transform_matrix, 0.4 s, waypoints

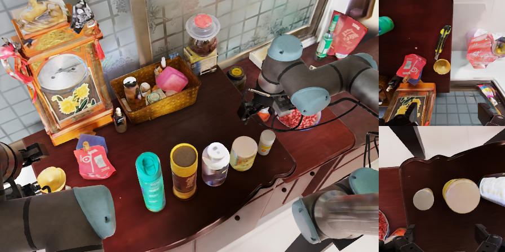R 346 -237 189, 6 4 -100, 11 99 5, 87. L 381 402 427, 47 0 -88, 1 100 0, 87. Camera -98 252 1118, 47 -27 -84, -49 -87 0
right matrix: -0.992 0.109 0.056 0.346 0.111 0.993 0.043 -0.237 -0.051 0.049 -0.997 0.189; gripper: 0.087
left matrix: -0.883 0.009 0.470 0.381 0.009 1.000 -0.003 0.402 -0.470 0.002 -0.883 0.427; gripper: 0.087

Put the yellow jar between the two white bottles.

right matrix: -0.930 0.034 0.367 0.388 0.065 0.995 0.073 -0.371 -0.363 0.092 -0.927 0.358; gripper: 0.088
left matrix: -0.883 0.008 0.470 0.381 0.008 1.000 -0.002 0.402 -0.470 0.002 -0.883 0.427
